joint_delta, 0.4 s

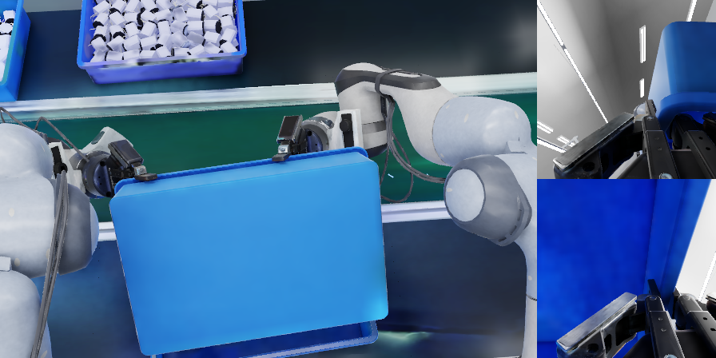R joints -5 63 23 -85 76 46 -4, 448 -21 321, -58 42 70, 78 4 62, 12. L joints -9 48 22 -106 -81 26 20, 430 191 321, -43 -66 61, -78 -6 -62, 12. Camera 51 31 1081, 44 -4 -90, -8 -100 0

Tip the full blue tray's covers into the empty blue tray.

R506404498487397509374488 L479398517481632549666488
